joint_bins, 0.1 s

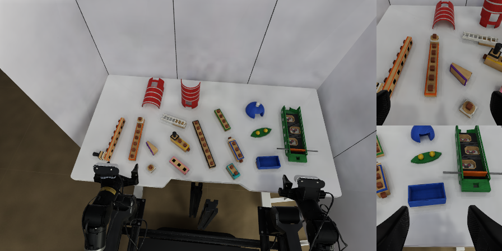R joints 4 5 -32 -5 65 3, 109 -318 199, 83 -2 -56, 1 -100 4, 58. L joints -1 1 -30 1 63 -1, 111 308 194, 85 -1 -52, -1 -100 1, 100. Camera -149 49 993, 49 3 -87, 7 -100 1

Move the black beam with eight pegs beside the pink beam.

135 150 118 133 128 129 141 128 128 128 128 128 128 255
